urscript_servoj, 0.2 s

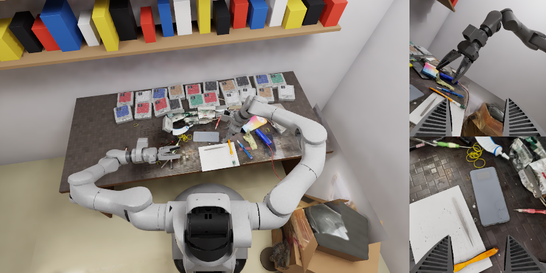R joints 27 -47 -105 -96 53 -49 43, 555 -102 118, 9 34 -94, 97 -26 0, 83. L joints 3 78 114 -85 -96 -14 -78, 412 162 185, 11 -99 -2, -83 -10 55, 86. Camera -174 -2 1274, 53 1 -85, -1 -100 -2
servoj([0.4642, -0.8236, -1.8379, -1.6790, 0.9290, -0.8499, 0.7426]) # right
rq_move(79) # right
servoj([0.0511, 1.3578, 1.9924, -1.4790, -1.6724, -0.2452, -1.3678]) # left
rq_move(72) # left

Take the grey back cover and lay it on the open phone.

servoj([0.4683, -0.8254, -1.8345, -1.6787, 0.9299, -0.8546, 0.7430]) # right
rq_move(77) # right
rq_move(68) # left
